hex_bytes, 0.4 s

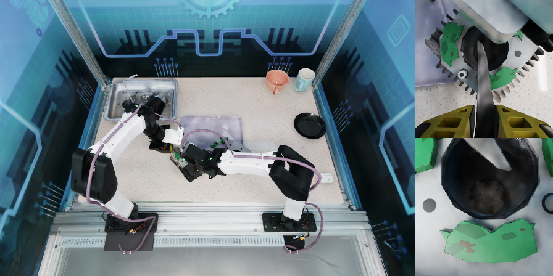R -60 893 383, -32 88 36, 75 0 66, 76. L -155 822 434, 35 94 -3, -16 3 -99, 17. Camera 960, -1 86 50, 100 1 0

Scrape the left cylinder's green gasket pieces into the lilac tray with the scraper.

8008008008008008008117FF801806800800800FFF
